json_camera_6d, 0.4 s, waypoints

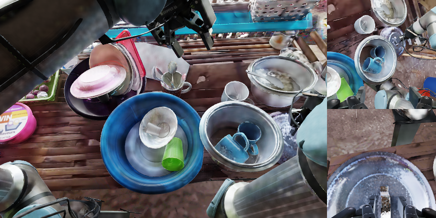R 486 86 705, -6 79 61, -98 -17 11, 41. L 69 -131 441, 54 65 54, 72 -2 -70, 75. Camera 768, -3 -46 -89
{"right": {"position": [0.486, 0.086, 0.705], "rotation": [-0.191, 0.590, -0.784, -0.980, -0.166, 0.114], "gripper": 0.041}, "left": {"position": [0.069, -0.131, 0.441], "rotation": [0.443, -0.759, 0.477, 0.717, -0.018, -0.697], "gripper": 0.075}}

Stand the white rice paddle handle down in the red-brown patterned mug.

{"right": {"position": [0.473, 0.019, 0.646], "rotation": [0.064, 0.593, -0.803, -0.998, 0.038, -0.052], "gripper": 0.042}, "left": {"position": [0.069, -0.131, 0.441], "rotation": [0.444, -0.759, 0.477, 0.717, -0.018, -0.696], "gripper": 0.075}}
